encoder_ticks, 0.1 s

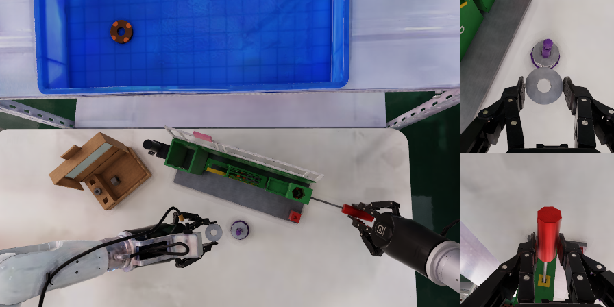R joints 84 -40 -96 77 -87 -34 -146, 420 -207 93, 26 35 -90, -95 26 -18, 22. L joints -68 45 66 -61 75 58 -5, 349 130 84, 8 -58 -81, -99 -14 0, 43. Camera 470 4 870, 10 11 -99, 5 -99 -11
3004,1594,953,2922,1060,1663,392,22,1278,2563,2799,1353,2900,2708,1986,43

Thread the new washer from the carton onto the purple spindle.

3004,1594,953,2922,1060,1663,392,0,1276,2567,2800,1350,2899,2712,1998,0
